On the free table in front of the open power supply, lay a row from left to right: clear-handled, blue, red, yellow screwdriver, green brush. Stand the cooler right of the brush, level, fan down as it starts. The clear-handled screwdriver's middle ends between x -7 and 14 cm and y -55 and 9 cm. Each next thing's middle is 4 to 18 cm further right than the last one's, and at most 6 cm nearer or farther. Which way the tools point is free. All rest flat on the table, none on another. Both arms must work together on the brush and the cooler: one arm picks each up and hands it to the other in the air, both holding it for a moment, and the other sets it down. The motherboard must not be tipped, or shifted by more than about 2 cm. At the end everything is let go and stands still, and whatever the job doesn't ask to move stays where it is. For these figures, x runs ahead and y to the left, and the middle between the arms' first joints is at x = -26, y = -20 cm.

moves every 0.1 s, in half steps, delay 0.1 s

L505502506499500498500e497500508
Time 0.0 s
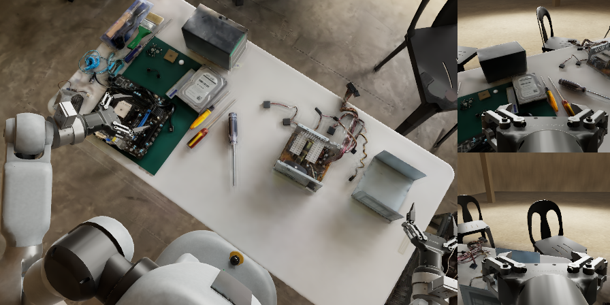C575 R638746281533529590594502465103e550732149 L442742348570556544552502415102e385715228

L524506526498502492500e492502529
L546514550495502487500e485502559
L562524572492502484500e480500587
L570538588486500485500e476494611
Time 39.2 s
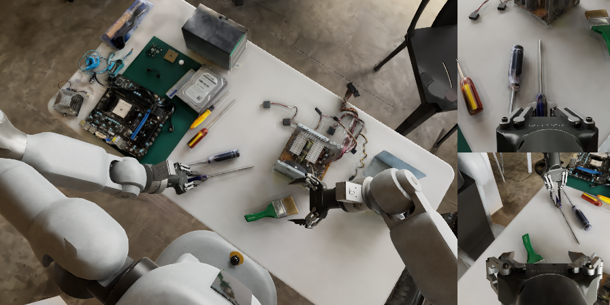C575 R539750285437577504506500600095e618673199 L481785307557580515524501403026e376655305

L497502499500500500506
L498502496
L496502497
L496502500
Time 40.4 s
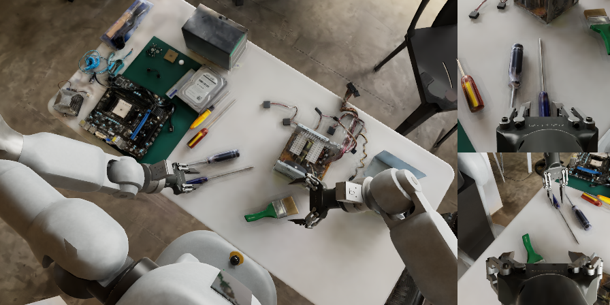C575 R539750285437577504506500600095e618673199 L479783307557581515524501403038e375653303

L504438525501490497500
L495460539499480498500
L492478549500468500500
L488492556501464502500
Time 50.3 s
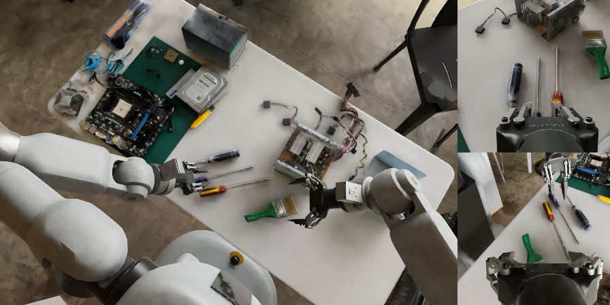C575 R539750285437577504506500600095e618673199 L486773307554582519532501405035e374653302

L479498576504480500500
L479500576504478500500
L479500578504478500500
L479500576504480500500
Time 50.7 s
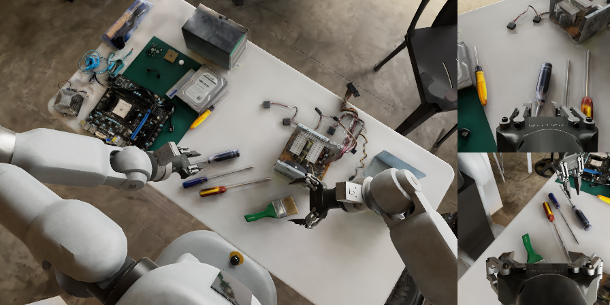C575 R539750285437577504506500600095e618673199 L481773321550582528546503411035e373651301

L479498578504480500500
L479498576504480500500
L489496548504488500500
L491498543503490501500
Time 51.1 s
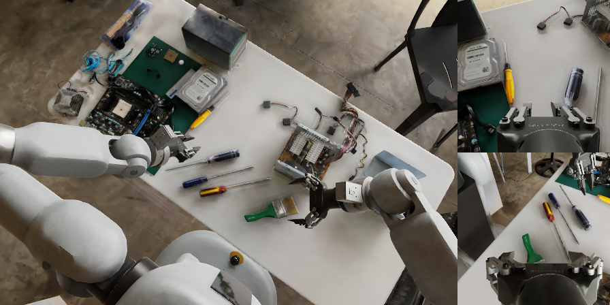C575 R539750285437577504506500600095e618673199 L476774334545581536557504418035e373652301

L492498545502488499500
L488498551504488500500
L493498530502492499500
L498496526502494499500
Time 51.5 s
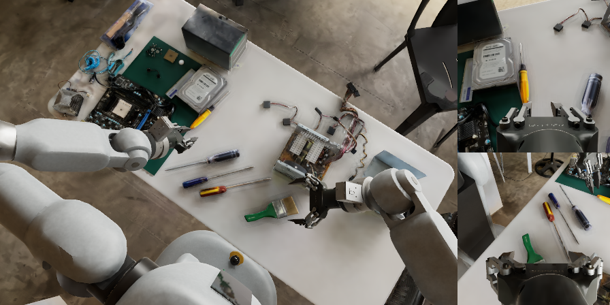C575 R539750285437577504506500600095e618673199 L474774342542581540563505423035e373652301

L498496526502494499500
L496496527503494501500
L497496524503494501500
L498496519
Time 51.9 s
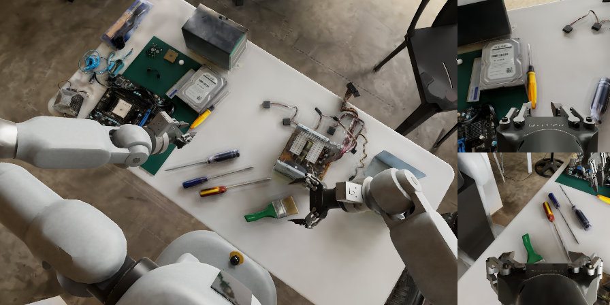C575 R539750285437577504506500600095e618673199 L472775346540581542567506426035e374652301

L499496516502496499500
L499496516
L499496516502496499500
L499496516
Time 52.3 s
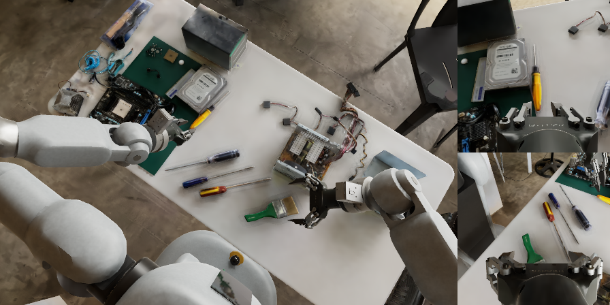C575 R539750285437577504506500600095e618673199 L471775348539581544568506427035e374653302

L502496513
L505494509
L505496504
L505496504
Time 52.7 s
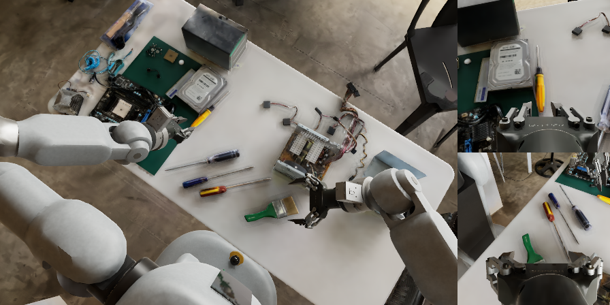C575 R539750285437577504506500600095e618673199 L471775350539581544569506428035e374653302

L504496503
L504496503
L504496503
hold
hold
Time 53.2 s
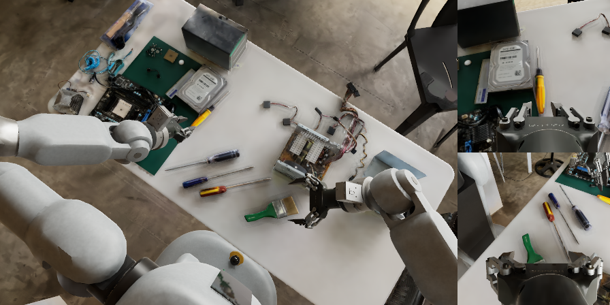C575 R539750285437577504506500600095e618673199 L472774350539581544569506428035e374653302

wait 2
L511520508
L521540519500498500500
L516548523
L507546523
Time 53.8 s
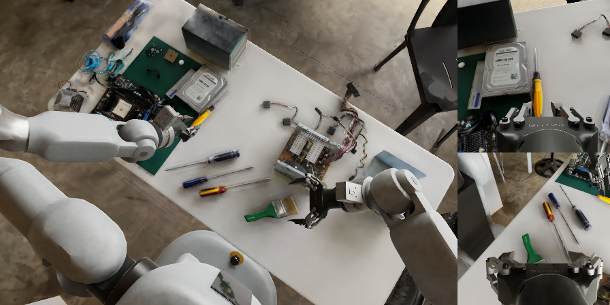C575 R539750285437577504506500600095e618673199 L476778352540580545569506428035e377656306

L506538520
L504532516
L497520508500498500465
L493510504500498500465
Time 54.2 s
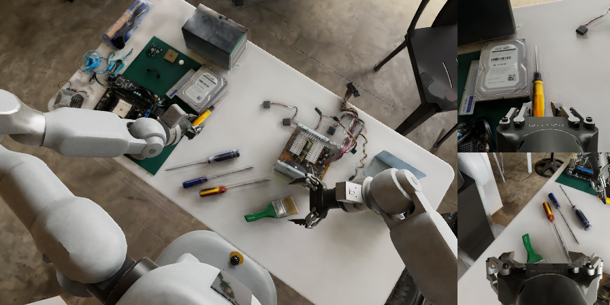C575 R539750285437577504506500600095e618673199 L478784356539580545570506429029e382661311

L492506497499498503477
L492506497499498503479
L494506496499500503479
L494506496498500501479
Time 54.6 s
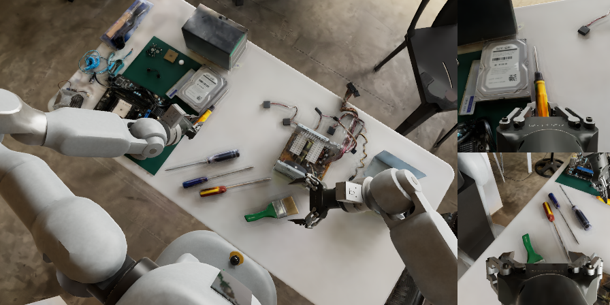C575 R539750285437577504506500600095e618673199 L478785356539580546570506429022e382661311

L490482494
L487460489
L497442490
L507434492
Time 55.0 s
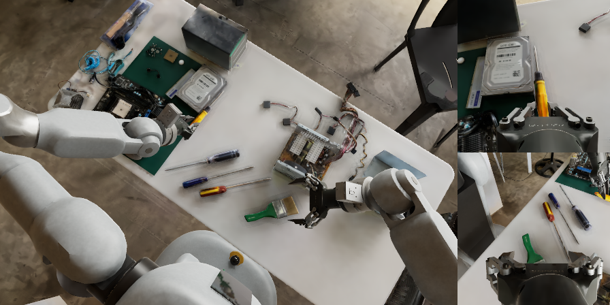C575 R539750285437577504506500600095e618673199 L475781354537581544570506429022e379658308

L509458495
L512480501
L508492503
L506492504
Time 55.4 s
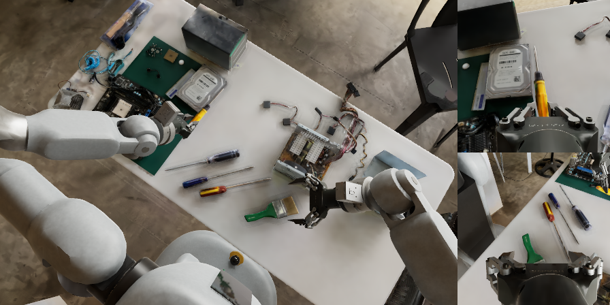C575 R539750285437577504506500600095e618673199 L475775353538581544570506429022e376655305

L506492504
L506492504
L506494504
L504498503
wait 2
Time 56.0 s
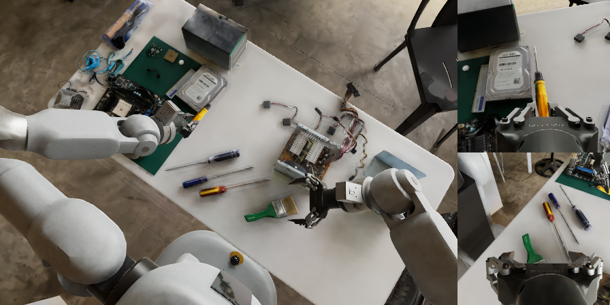C575 R539750285437577504506500600095e618673199 L476774354538581545570506429022e376655305

hold
L512500476499506498490
L524498450496514497490
L530502428495518498490
L527504430493518499490
L528504427493518499490
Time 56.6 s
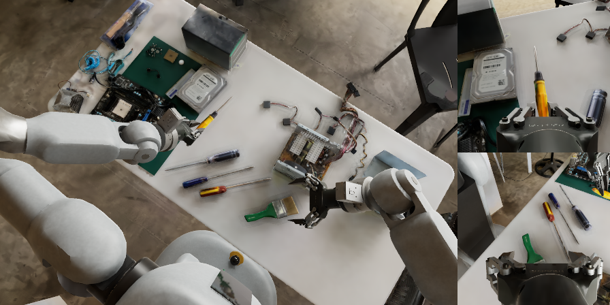C575 R539750285437577504506500600095e618673199 L481773345544580540564504423022e376655305

L528504432495516498490
L528504427492516497490
L529504429492518497490
L527504430493518499490
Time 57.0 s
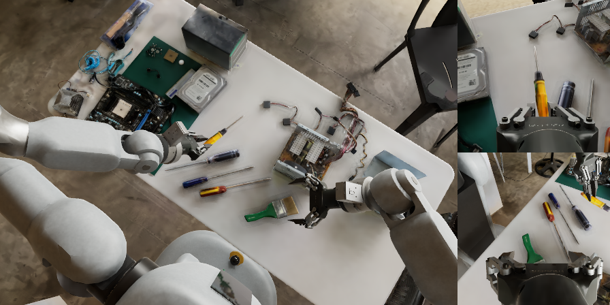C575 R539750285437577504506500600095e618673199 L487773332550581532554500416022e377656306

L526504428493516499490
L529502429495516498490
L529502429494518496490
L526504428492518497490
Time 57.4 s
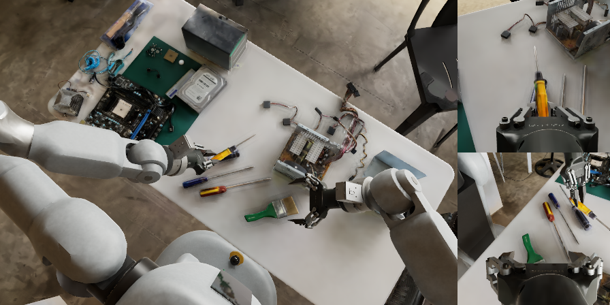C575 R539750285437577504506500600095e618673199 L494773320554581523544496410022e378658307

L525504431493518499490
L527502430493518499490
L527502430493516499490
L526506428493518499490
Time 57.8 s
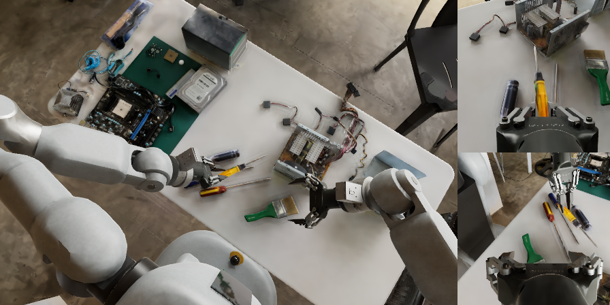C575 R539750285437577504506500600095e618673199 L500773307558581513532492406022e381660310

L527506430494520496490
L523516436495516498490
L517524446496510500490e520538512
L509522461496506500490e512532505
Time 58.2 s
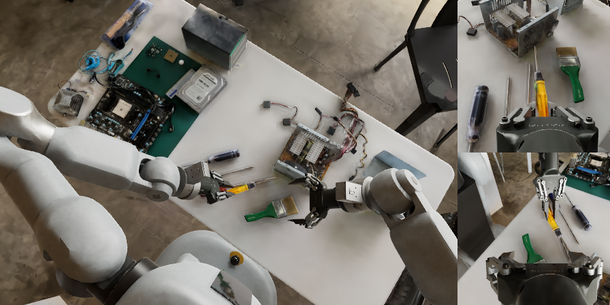C575 R539750285437577504506500600095e618673199 L506775294560580503521488403022e385665314

L504526482
L503528489
L500530491
L497526490
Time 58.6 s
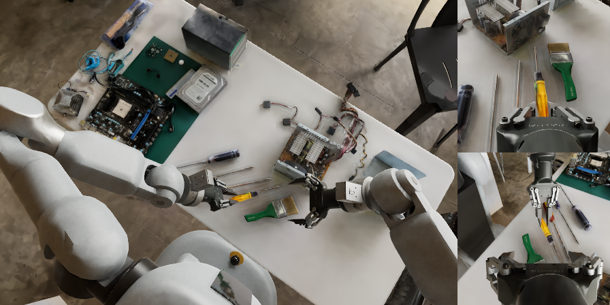C575 R539750285437577504506500600095e618673199 L508779290561579501519487403022e388670315

L496522493
L498518492
L497512495
L495512496
